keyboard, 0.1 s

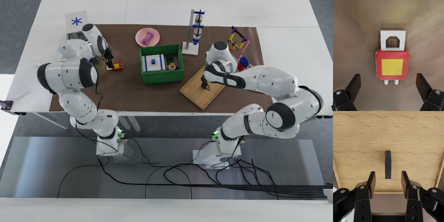R 283 1076 641, 0 100 0, 68 0 74, 44. L -387 1125 808, 15 99 2, -18 1 98, 86. Camera 1193, 1 93 36, 100 -1 0

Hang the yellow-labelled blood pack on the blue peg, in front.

L> f1 x1
